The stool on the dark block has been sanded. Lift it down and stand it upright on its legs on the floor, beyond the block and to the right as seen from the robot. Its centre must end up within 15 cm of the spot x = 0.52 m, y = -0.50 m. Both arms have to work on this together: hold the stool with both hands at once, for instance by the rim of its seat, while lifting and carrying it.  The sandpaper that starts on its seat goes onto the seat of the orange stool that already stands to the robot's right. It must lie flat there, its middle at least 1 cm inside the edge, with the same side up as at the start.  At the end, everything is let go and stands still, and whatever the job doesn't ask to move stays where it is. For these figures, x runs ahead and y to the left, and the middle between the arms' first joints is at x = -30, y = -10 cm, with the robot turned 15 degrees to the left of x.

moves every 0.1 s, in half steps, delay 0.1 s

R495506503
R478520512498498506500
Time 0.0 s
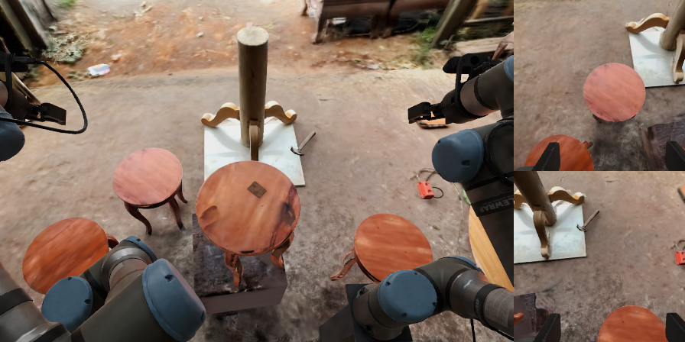C557 R618648379501588548600500499088 L385647373497588548600502502088

R451542526496496513500
R425566537494492523500
R403586541489490530500
R387602541488488536500
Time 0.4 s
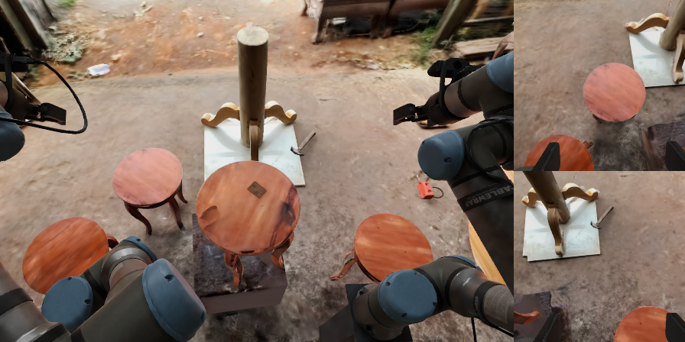C557 R607658385488588545599512503088 L385647373497588548600502502088

R374614535485486539500
R367620523484486541500
R363622507481484545500
R366620487480484548500
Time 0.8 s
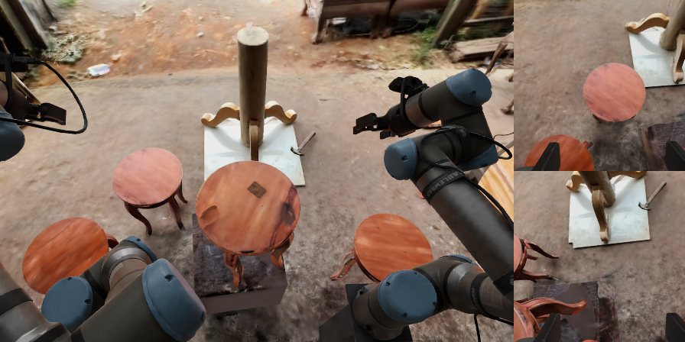C557 R583679389462586534592537509088 L385647373497588548600502502088

R374614469478482548500
R383602450478482548500
R396588433477480545500
R413574419477482545500
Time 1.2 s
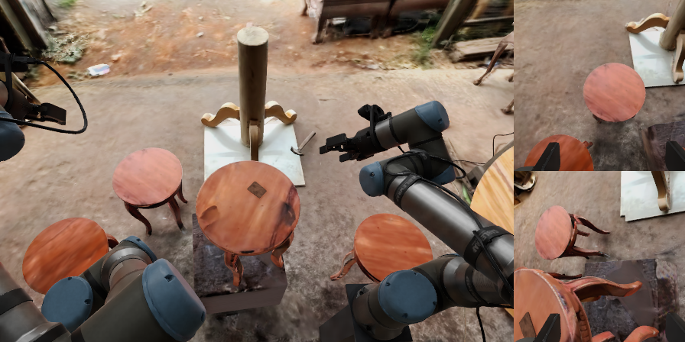C557 R562698382434573517575565511088 L385647373497588548600502502088

R428558409477482544500
R443542407478484540500
R455526408480484534500
R467516416482486528500
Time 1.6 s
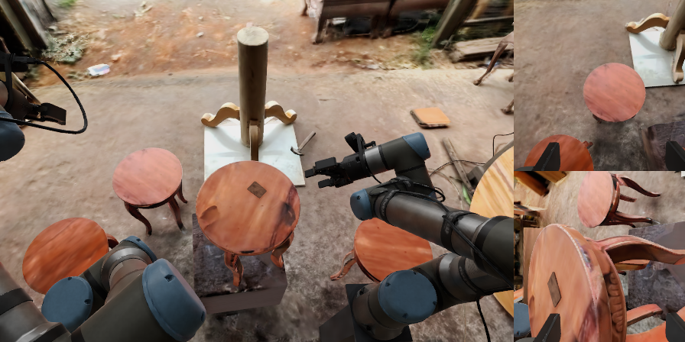C557 R550707365417556500555583508088 L385647373497588548600502502088

R479508428485488525500
R487504444488492520500
R493500465495496511500
R498500485
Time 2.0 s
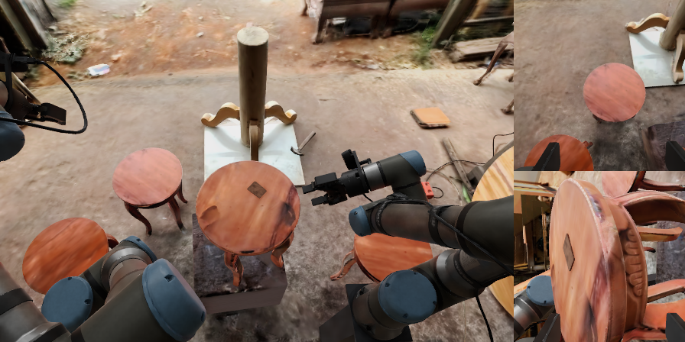C557 R547708354411544491544590504088 L385647373497588548600502502088

R499500496
hold
hold
hold
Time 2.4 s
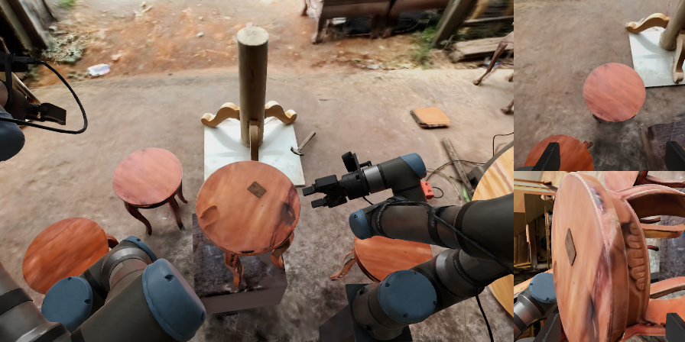C557 R547708354411544492544590505088 L385647373497588548600502502088

L513516499499502496500
L551560496495508480500
L606618486489516459500
L661664473482522439500
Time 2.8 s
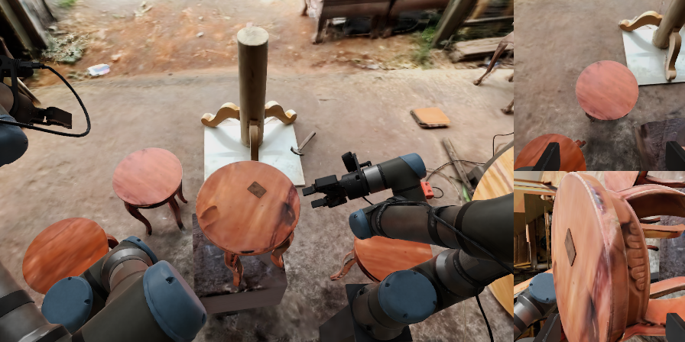C557 R547708354411544492544590505088 L393656373509589545600491498088

L702684453477522425500
L729684431474520416500
L735666412473514411500
L725640403471508413500
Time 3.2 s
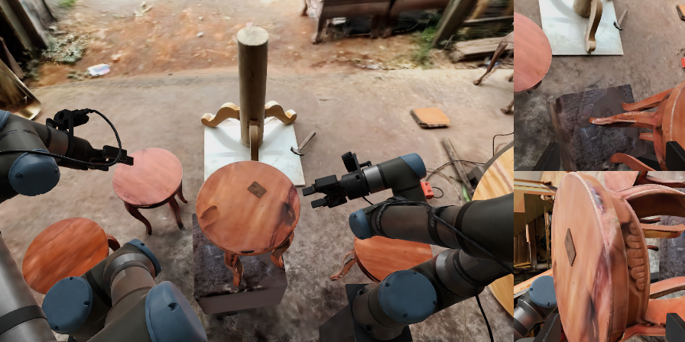C557 R547708354411544492544590505088 L432689362557578527582443492088

L699610404471500419500
L666582414473496432500
L621556430477494448500
L573534454486496469500
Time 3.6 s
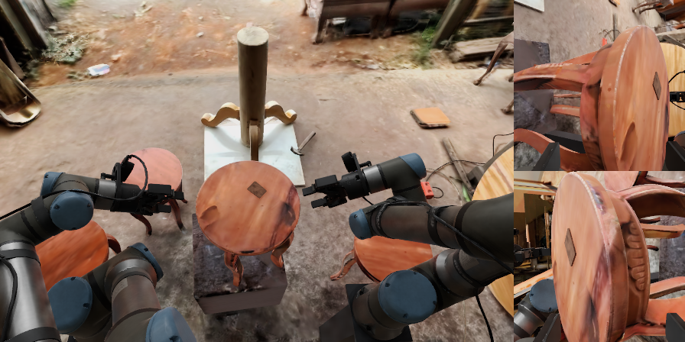C557 R547708354411544492544590505088 L464706346586548518548413505088

L531514480494498486500
L507504496
hold
hold
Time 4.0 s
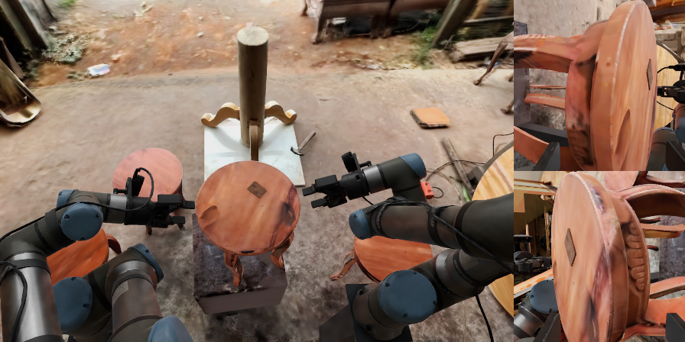C557 R547708354411544492544590505088 L467708343588544517543410508088

hold
hold
R496502501500500500460 L506502502500500500460
R491504504500500500460 L510506503500500500460
R487506503498500499460 L512506503498500499460
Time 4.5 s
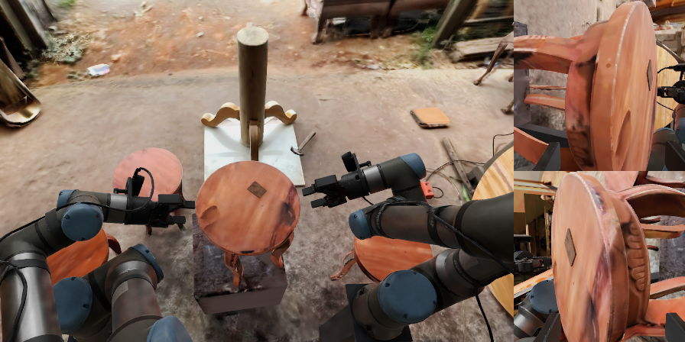C557 R546708354411544492544590505071 L468708343588544517543410508069

R489506503500500500474 L509506505498500499476
R489504503500500500490 L507506504500500500493
R490504506 L507506504
R491504504 L506504502
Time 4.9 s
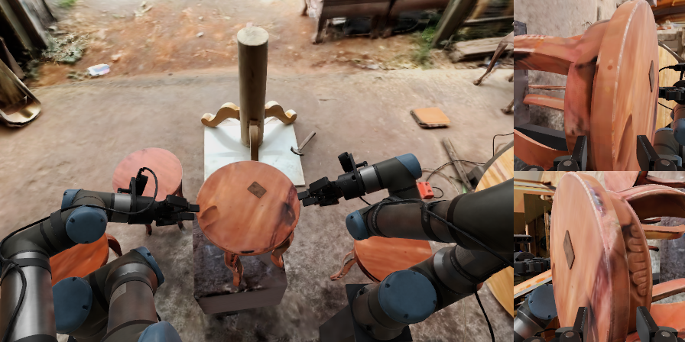C557 R544709354411544491544590504045 L470709344588544517543410508046

R491502504 L506504502
R493502502 L506504502
R493502502 L505504504
R495502503 L506502502
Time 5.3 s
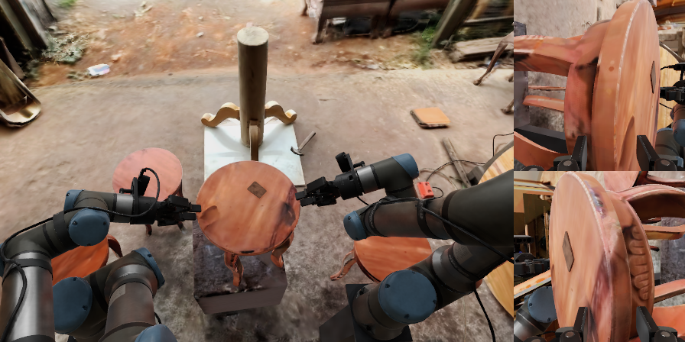C557 R543710355411544491544590504045 L471710345588544517543410508046

R493502502 L504502501
R495502503 L504502501
R495502503 L503502503
R495502503 L504502501
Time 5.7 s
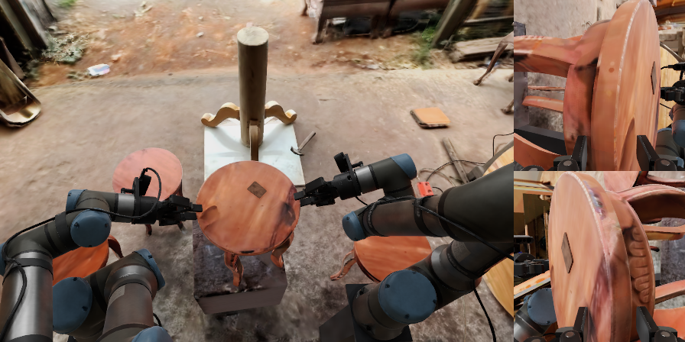C557 R542710355411544491544590504045 L471710345588544517543410508046

R493500502 L504502501
R495500503 L504502501
R496500501500500500489 L504502501500500500489
R496502501500500500489 L504504501500500500489
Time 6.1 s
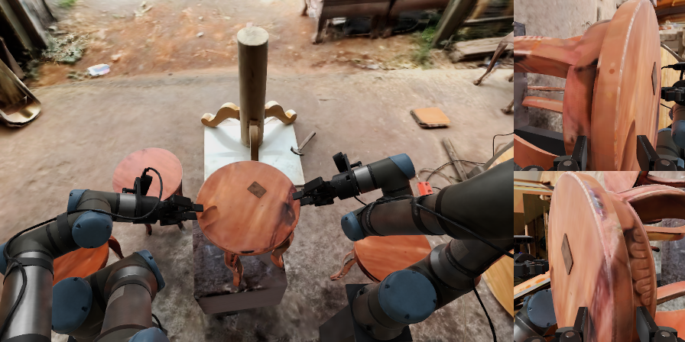C557 R541710355411544491544590504045 L472710345588544517543410508045

R496502501500500500490 L504504501500500500489
R496502501 L504504501
hold
hold
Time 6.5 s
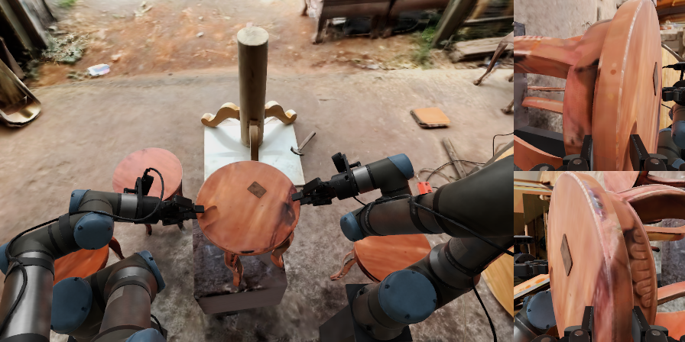C557 R541711355411544491544590504034 L473711345588544517543410508034

hold
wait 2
R502498501499500502495 L500496500500500500495
R502496501500500500495 L498494499500500500495
R504494501500500500490 L496492499500500500490
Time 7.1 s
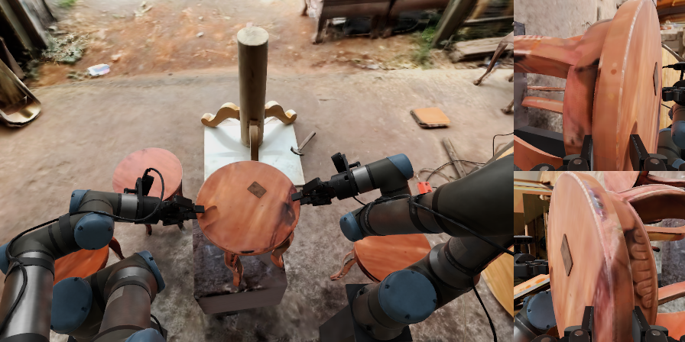C557 R541711355411544491544590504029 L473711345588543517543410508030

R504492501500500500495 L496492501500500500495
R504494501500500500491 L496494501499500502491
R502492499 L496494501
R502490501502500501484 L496492501500500500484
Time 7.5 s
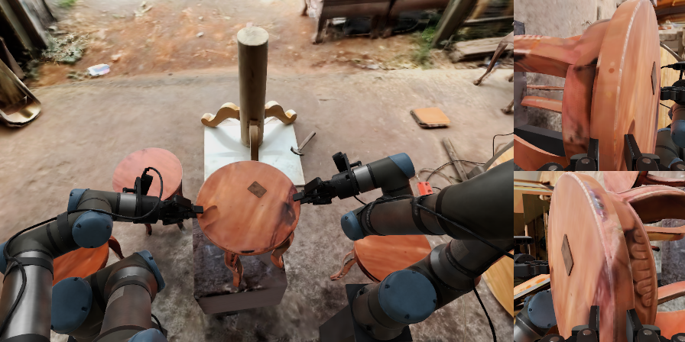C557 R541710355411545491544589504021 L472710345588544517543410509022

R500488500501498502487 L498490501502500501487
R500486500501498502488 L499486502502500501487
R500482500499500502488 L499484502502500501487
R500472500 L499476502
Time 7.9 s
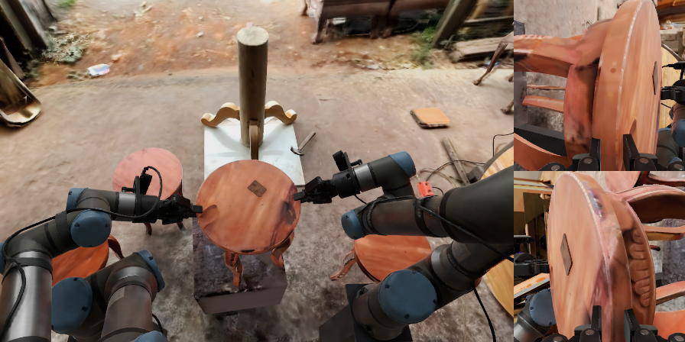C557 R541708355411544491544590504021 L472708345588544517543410509022

R500466500 L499468502
R500464500 L499464502
R500466500 L499466502
R500478500 L499478502
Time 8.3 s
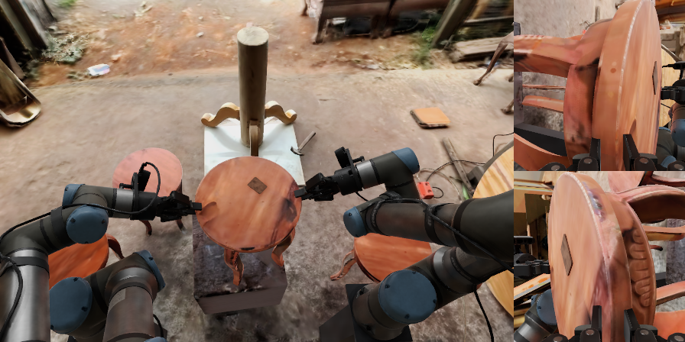C557 R541703355411544491544590504021 L472703345589544517543410509022

R500488500 L499488502
hold
hold
hold
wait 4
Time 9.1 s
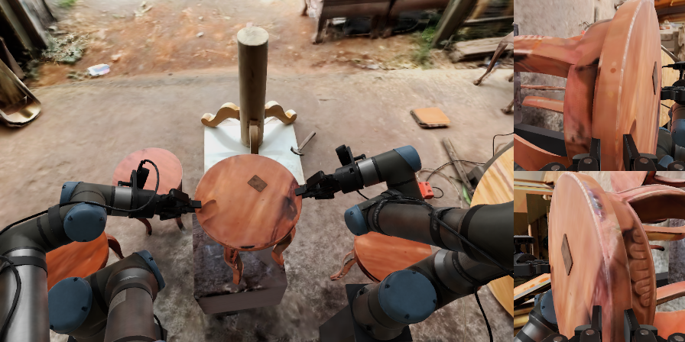C557 R541701355410544491543590504021 L472701345588544517543410508022

R508500508 L508500508
R518500516 L517500515
R525500522 L526502520
R528500520 L526504518
R528502520 L526504520
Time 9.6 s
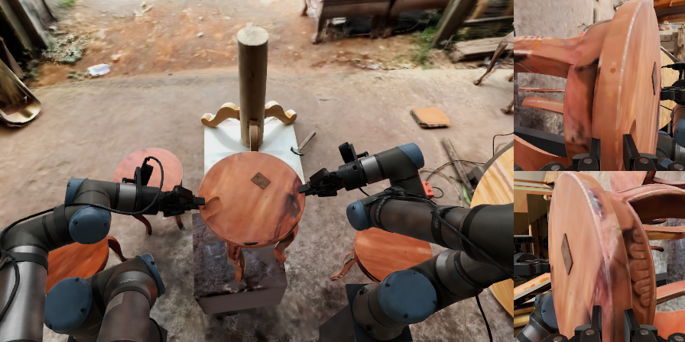C557 R545701358410543491543590504021 L476701348588544517543410508022

R526500520 L526502520
R525502522 L526502520
R525500522 L526502518
R527502522 L526502518
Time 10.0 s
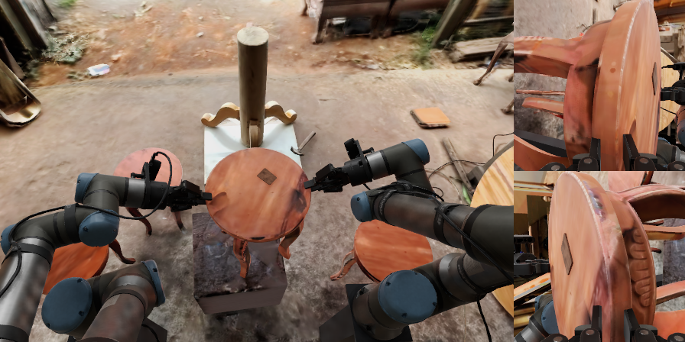C557 R550701362410543491543590504021 L480701352588544517543410508022

R526500520 L526504518
R526502520 L526504520
R526502520 L526504520
R525500522 L526502520
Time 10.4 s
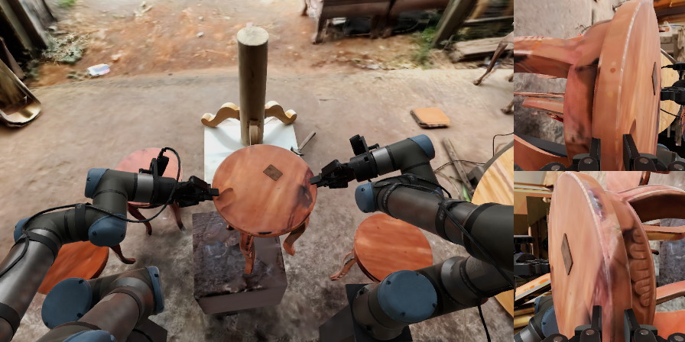C557 R554701366410543491543590504021 L485701356588544517543410508022

R525500522 L526502518
R525500522 L526502520
R526502520 L528502520
R525502522 L526502520
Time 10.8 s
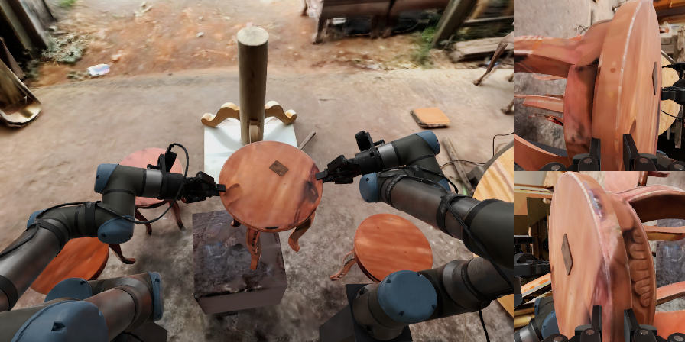C557 R559701369410544491543590504021 L489701359588543517543410508022

R526502520 L526502520
R525500522 L526500520
R526502520 L526500520
R525502522 L526502520
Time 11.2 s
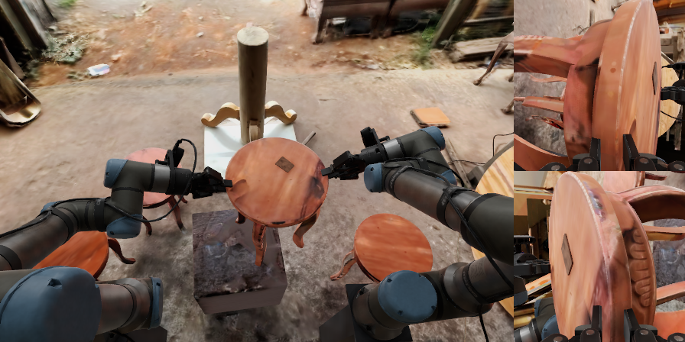C557 R564701373410543491543590504021 L494701363588543517543410508022

R526502520 L526502520
R526502520 L526502520
R526502520 L526502520
R526502520501498498490 L526502520
